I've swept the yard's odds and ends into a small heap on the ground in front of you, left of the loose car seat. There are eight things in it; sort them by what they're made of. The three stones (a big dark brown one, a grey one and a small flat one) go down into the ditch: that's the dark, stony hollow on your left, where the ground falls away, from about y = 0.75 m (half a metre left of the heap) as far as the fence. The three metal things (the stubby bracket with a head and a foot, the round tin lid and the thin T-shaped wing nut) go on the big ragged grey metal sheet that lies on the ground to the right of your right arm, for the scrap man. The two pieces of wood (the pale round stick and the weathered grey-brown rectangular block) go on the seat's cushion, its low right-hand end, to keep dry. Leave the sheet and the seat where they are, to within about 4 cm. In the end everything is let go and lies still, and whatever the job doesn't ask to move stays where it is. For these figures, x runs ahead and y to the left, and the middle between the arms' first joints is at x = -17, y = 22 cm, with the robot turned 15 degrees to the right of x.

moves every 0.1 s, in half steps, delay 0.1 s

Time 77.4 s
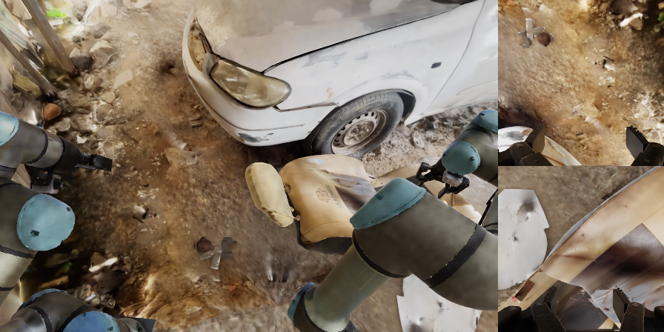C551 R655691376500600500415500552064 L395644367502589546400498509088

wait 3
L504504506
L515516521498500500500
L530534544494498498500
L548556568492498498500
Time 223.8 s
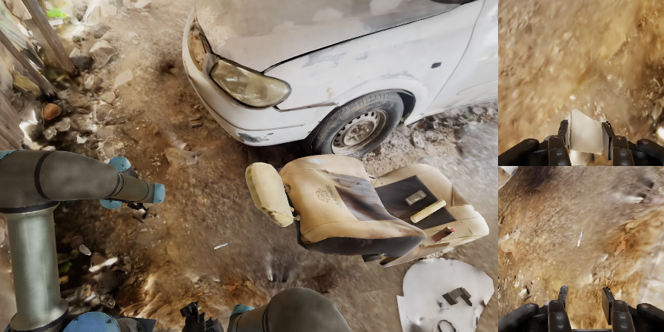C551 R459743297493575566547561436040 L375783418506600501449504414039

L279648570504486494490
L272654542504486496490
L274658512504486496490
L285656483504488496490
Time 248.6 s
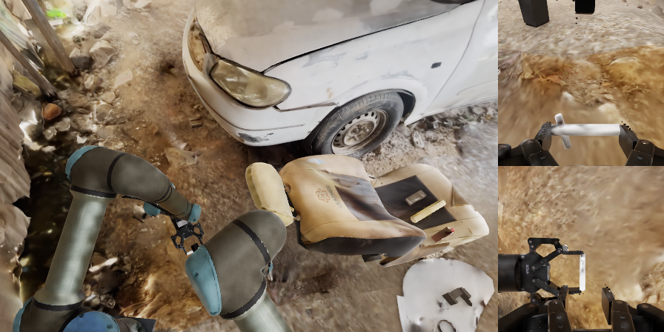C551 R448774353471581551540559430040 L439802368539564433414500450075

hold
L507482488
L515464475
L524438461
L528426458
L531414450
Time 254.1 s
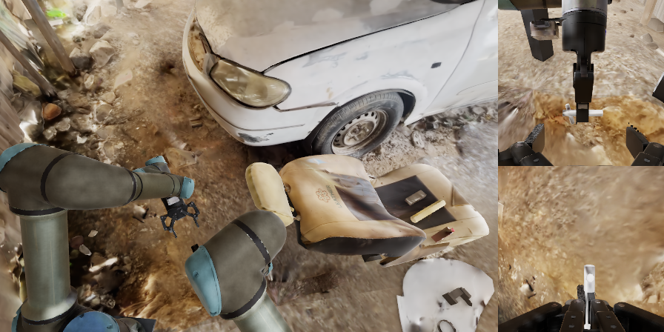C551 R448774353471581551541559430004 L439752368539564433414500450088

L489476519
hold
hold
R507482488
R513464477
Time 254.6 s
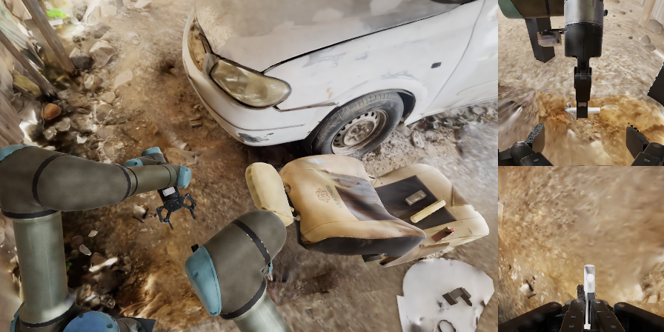C551 R448774353471581551541559430004 L436747372539564433414500450088

R524438463
R530428456
R534430458498508500496
R534440466498514500496
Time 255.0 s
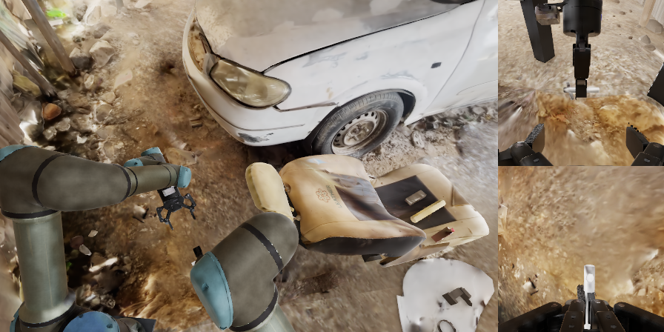C551 R453763346471581551540558430004 L436747372539564433414500450088

R535448474496528500496
R539452474496538500496
R539456478496546500496
R541458478496546500496
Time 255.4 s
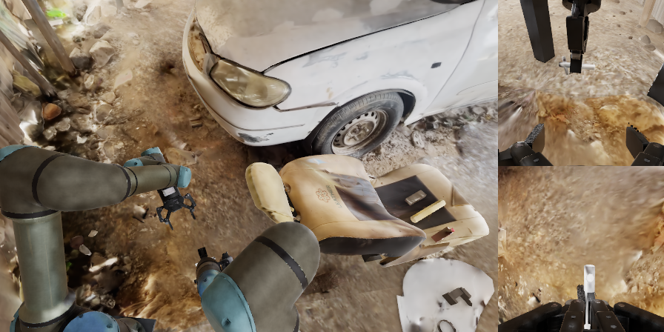C551 R459754341481582553527557422004 L436747372539564433414500450088

R543458480496544500496
R543458480496544500496
R545460482496544500496
R543458482496546500496
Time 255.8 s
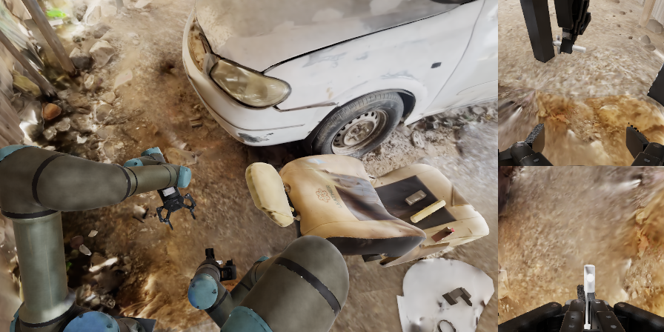C551 R467747337497584554504554416004 L436747372539564433414500450088

R545458484496544500496
R543458484496544500496
R545460486496544500496
R545458486496544502496
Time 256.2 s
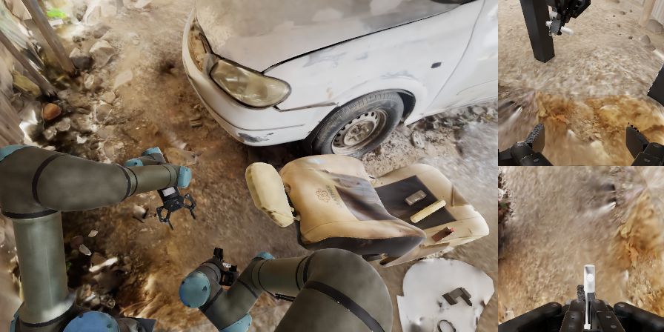C551 R476740334512586550480552417004 L436747372539564433414500450088

R555452485494540508496
R565444487493536516496
R575438488491534520496
R579436488491536522496
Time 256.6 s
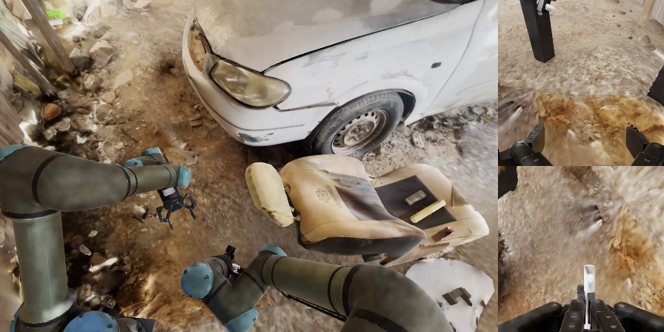C551 R487731331518589543457546423004 L436747372539564433414500450088

R584436490491538520496
R584436492491540522496
R586438493491538522496
R584438494491538522496
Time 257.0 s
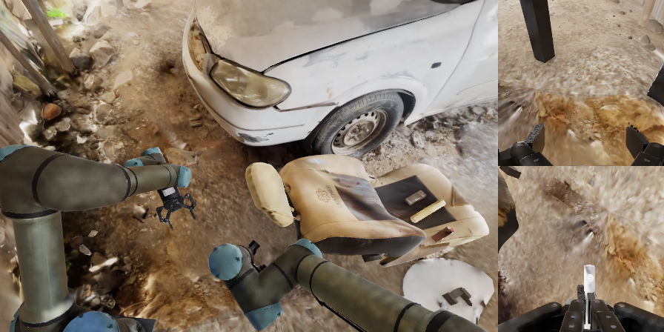C551 R502719329515593533434534433004 L436747372539564433414500450088

R584438492491538520496
R584436492491540520496
R584434494491538522496
R584434496491538522496
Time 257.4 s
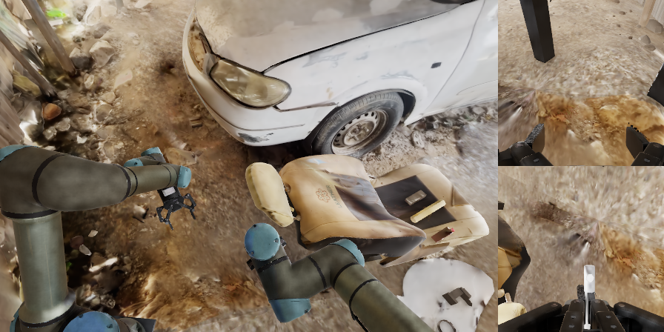C551 R517708328509597524416520450004 L436747372539564433414500450088

R584434496491538522496
R584434494491538522496
R584434494491538522496
R584434494491538522496
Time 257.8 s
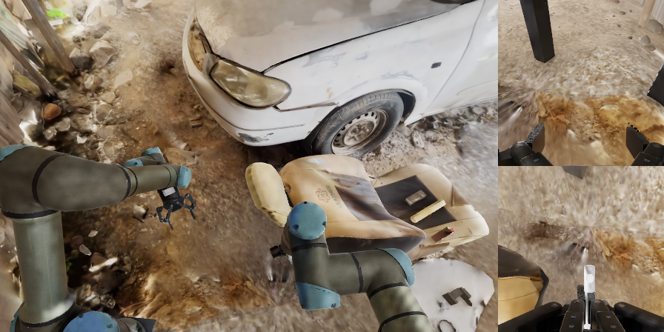C551 R533697326500599517404505471004 L436747372539564433414500450088

R584436494491538520496
R584436494491538520496
R584434494491538520496
R584434494491538522496
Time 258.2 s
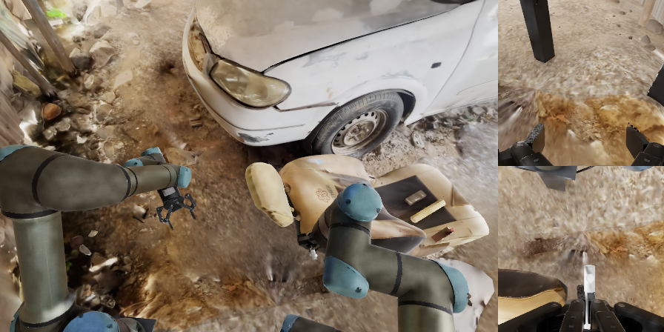C551 R548685325490599512401490496004 L436747372539564433414500450088

R584434494491538522496
R584436494491538522496
R584436496491538520496
R584436494491538520496
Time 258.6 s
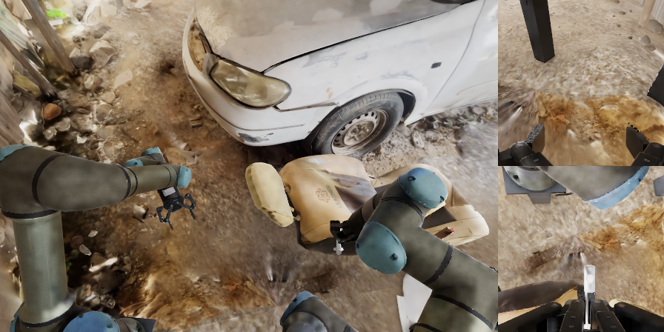C551 R563673324479597510405477521004 L436747372539564433414500450088

R584436494489538521496
R586436493489538523496
R554460497495524514496
R524482499498510506496
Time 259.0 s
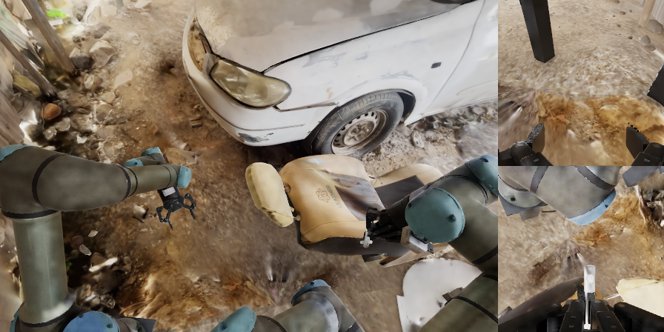C551 R578662323468594510416467544004 L436747372539564433414500450088

hold
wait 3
R506500504
R525504511500502498496
R553512521498504498496
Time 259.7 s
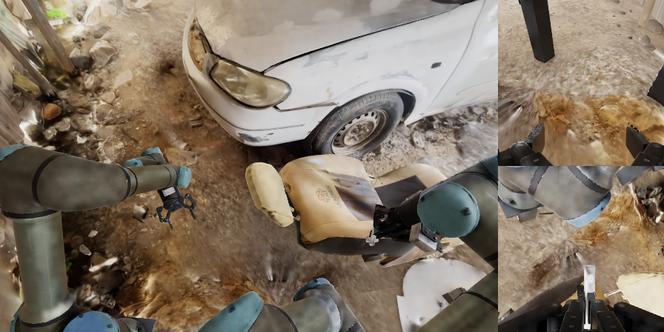C551 R580661323467594511418466545004 L436747372539564433414500450088

R586522532498508496496
R614534542496510496496
R641546549496512494496
R661562552496512494496
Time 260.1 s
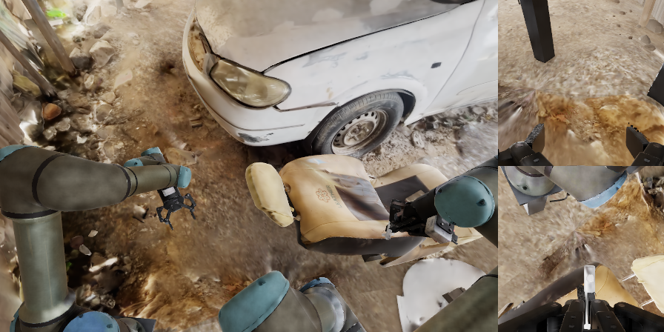C551 R596665329470595511419469550004 L436747372539564433414500450088

R679580551496514492496
R693600550494516492496
R703620545494518492496
R708642537494520492496
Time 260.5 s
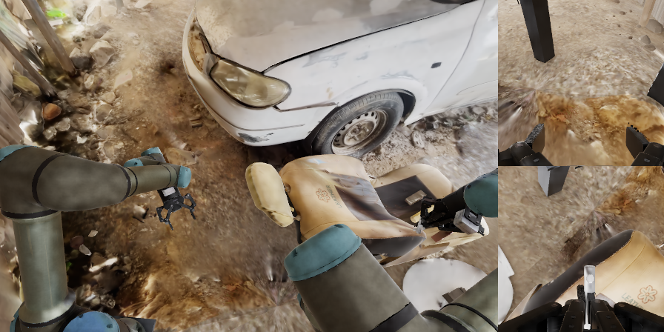C551 R629681339476596510423474558004 L436747372539564433414500450088

R706664527494520492496
R701684515493520490496
R690704504493520490496
R676718491493522490496
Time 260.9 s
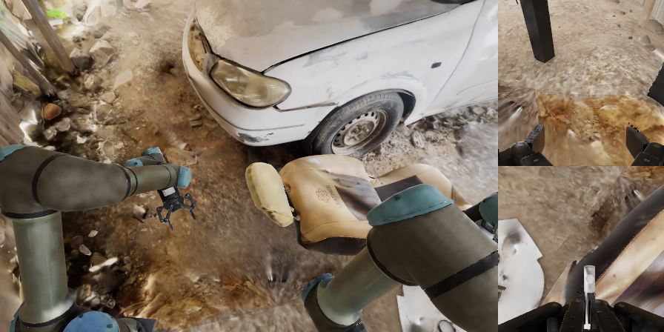C551 R667711343482598509429481568004 L436747372539564433414500450088

R655730480492522492496
R634738467492522492496
R610742458494520492496
R587738449493520490496
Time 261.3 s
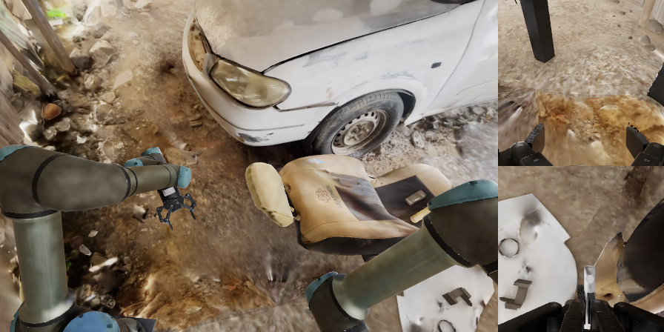C551 R695753340489599506438488578004 L436747372539564433414500450088

R563730445494520492496
R543718442494520492496
R523704441496518494496
R507684444496516492496
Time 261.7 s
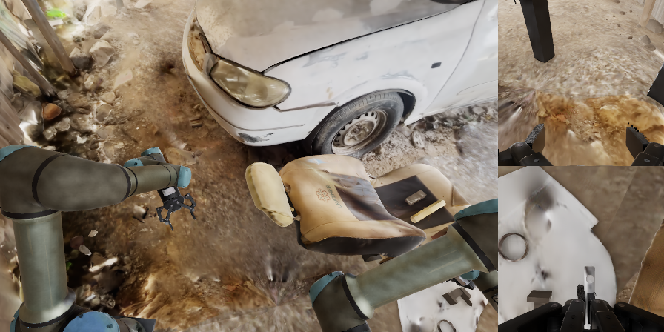C551 R706794330495600503448494585004 L436747372539564433414500450088

R495660448496514494496
R488634455496512496496
R486608463496510496496
R486578471498508498496
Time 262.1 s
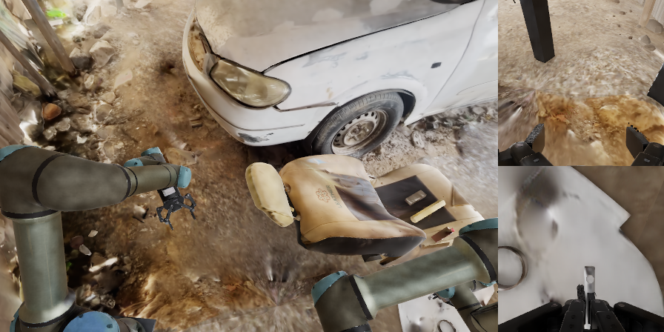C551 R705823321499600501455499589004 L436747372539564433414500450088

R489548483
R495520490
R498506498
hold
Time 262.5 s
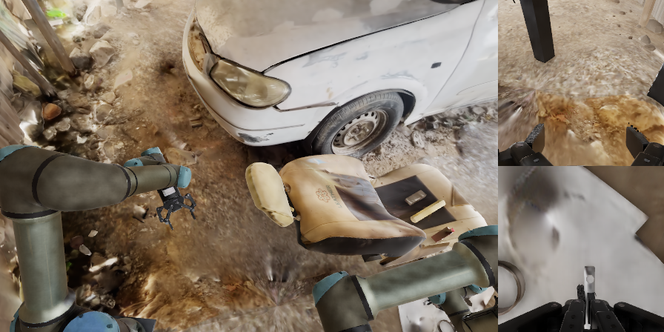C551 R704831318499600500458499591004 L436747372539564433414500450088

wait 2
R500504500
R500506500
R500506500
R500504500
R500504500
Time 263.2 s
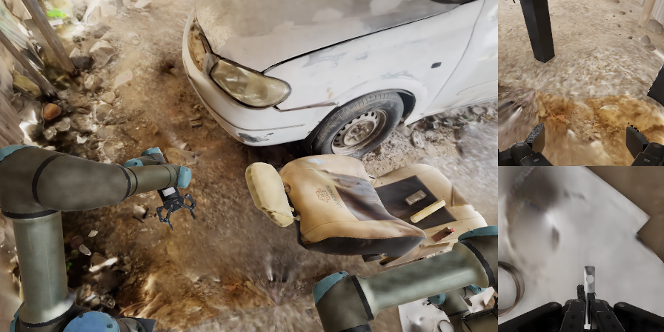C551 R704832318499600500458499591004 L436747372539564433414500450088

R500506500
R500506500
R500506500
R502506500
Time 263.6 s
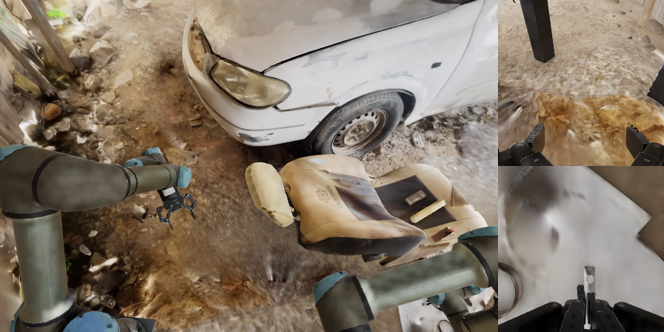C551 R704833318499600500458499591004 L436747372539564433414500450088

R502506500
R500506500
R500506500
R500506500
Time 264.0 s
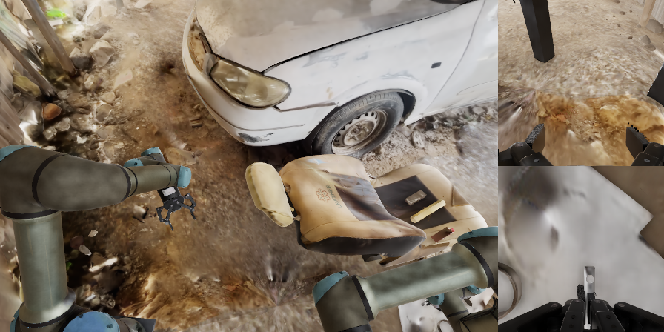C551 R704834318499600500458499591004 L436747372539564433414500450088

R500506500
R500504500
R500504500
R502506500
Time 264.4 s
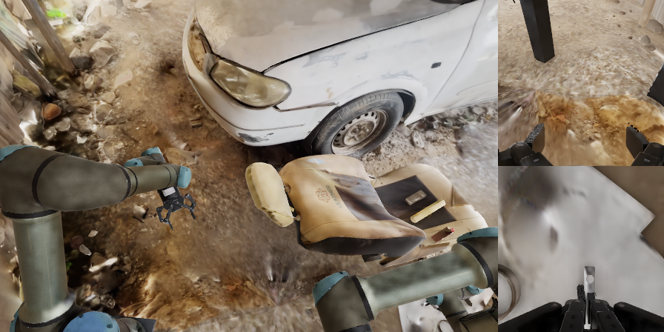C551 R704835318499600500458499591004 L436747372539564433414500450088

R500506500
R500500500
R500500500
hold
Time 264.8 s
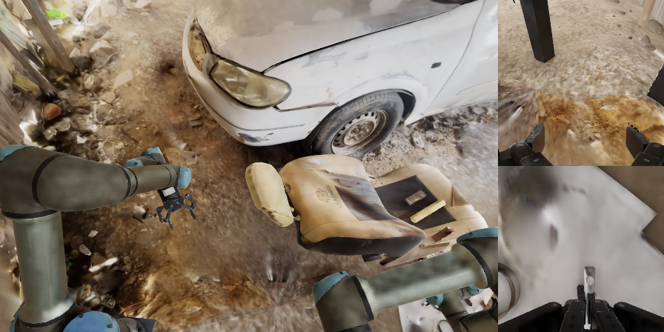C551 R704835318500600501458499591004 L436747372539564433414500450088

hold
R500500500500500500516
R500500500500500500516
R500500500500500500516
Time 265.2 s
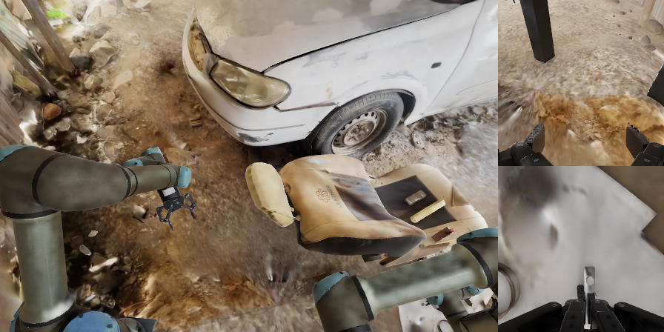C551 R704835318500600501458499591009 L436747372539564433414500450088

R500500500500500500506
hold
hold
hold
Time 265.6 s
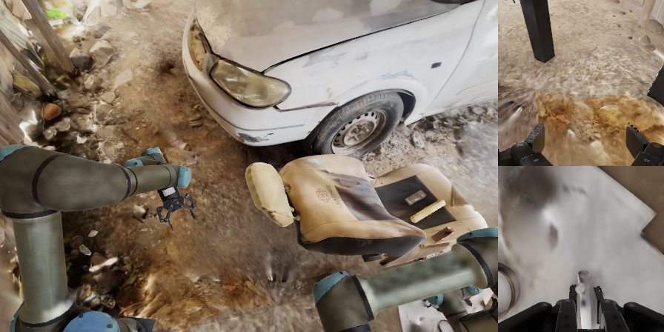C551 R704835318500600501458499591020 L436747372539564433414500450088

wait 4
R500478500
R500456500
R500418500500500500540
R502398500500500500540
R502376500500500498540
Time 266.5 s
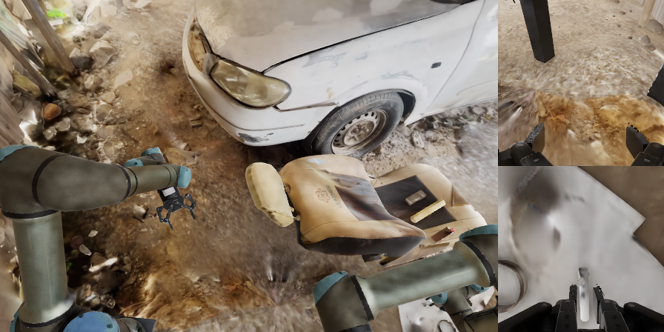C551 R704826318499600500458499591026 L436747372539564433414500450088

R502370500500500498540
R502364500500500498540
R502364502500500500530
R502414502500500500518
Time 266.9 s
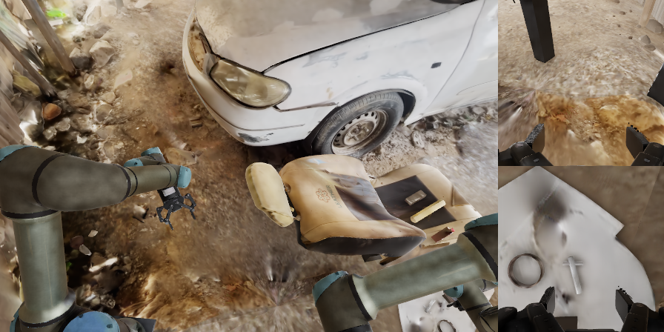C551 R704803318500600500458500591075 L436747372539564433414500450088

R502462502500500500506
hold
hold
hold
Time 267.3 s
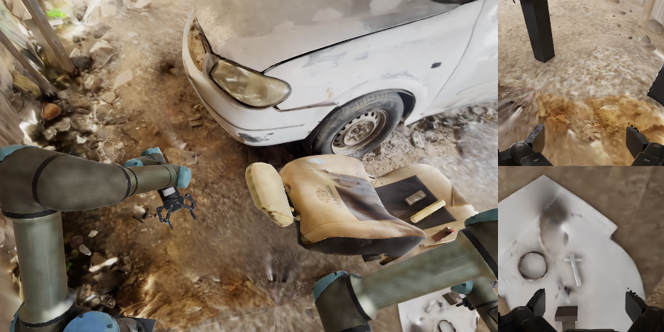C551 R704795318500600500458499591087 L436747372539564433414500450088

hold
hold
hold
hold
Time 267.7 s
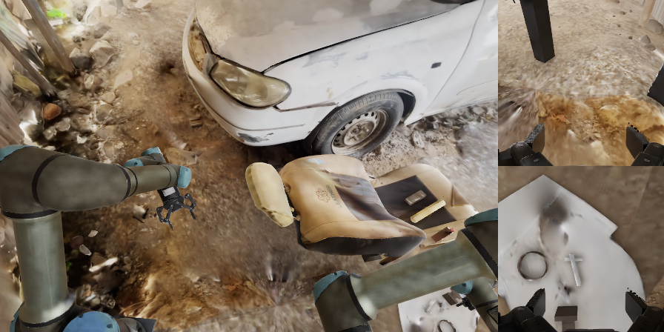C551 R704795318500600500458499591087 L436747372539564433414500450088

hold
hold
hold
hold
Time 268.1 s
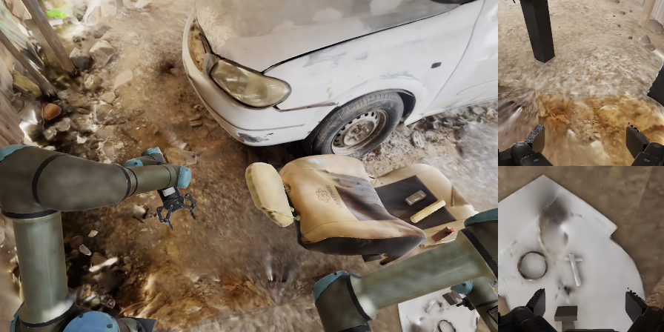C551 R704795318500600500458499591087 L436747372539564433414500450088

hold
hold
hold
hold
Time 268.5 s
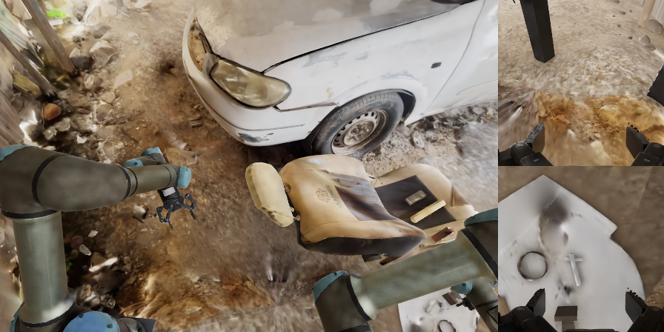C551 R704795318500600500458499591087 L436747372539564433414500450088

done
